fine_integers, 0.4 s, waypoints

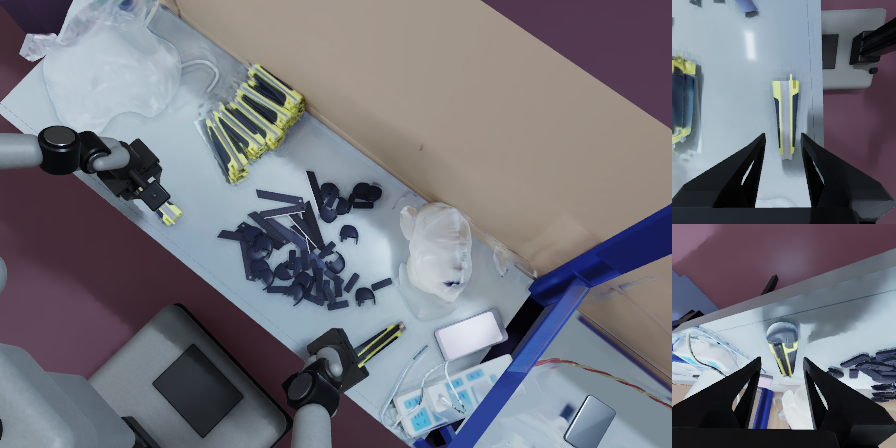R 393 -250 39, 34 -20 -92, 25 96 -12, 52. L 344 264 61, 2 -20 -98, -100 2 -2, 43. Camera 318 -282 1368, 17 17 -97, 71 -71 0
39323,-24965,3897,3220,27431,-2326,5155,34401,26401,6105,21041,-21466,2354,4280

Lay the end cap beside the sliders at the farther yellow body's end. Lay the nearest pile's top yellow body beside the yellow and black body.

39613,-25147,5715,5642,27206,-2218,5222,37817,24294,9175,20526,-22386,1562,4524
